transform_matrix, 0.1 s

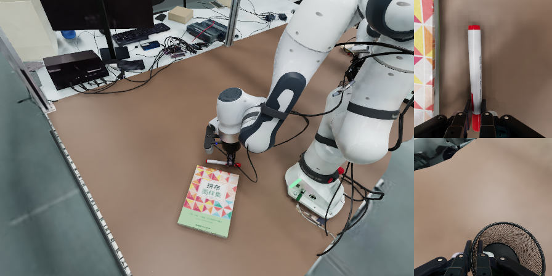R 159 -153 89, -47 44 -76, 69 73 0, 10. L 239 693 19, -12 -12 -98, 70 -72 0, 14. Camera -54 1148 773, 46 -46 -76, -64 -77 8
right matrix: -0.552 0.689 -0.470 0.159 0.528 0.725 0.442 -0.153 0.645 -0.004 -0.764 0.089; gripper: 0.010
left matrix: 0.707 0.696 -0.124 0.239 0.685 -0.718 -0.124 0.693 -0.176 0.003 -0.984 0.019; gripper: 0.014

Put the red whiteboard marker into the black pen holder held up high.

right matrix: -0.552 0.688 -0.471 0.159 0.528 0.726 0.441 -0.153 0.645 -0.006 -0.764 0.089; gripper: 0.000
left matrix: 0.707 0.696 -0.124 0.239 0.685 -0.718 -0.124 0.693 -0.175 0.003 -0.985 0.019; gripper: 0.000
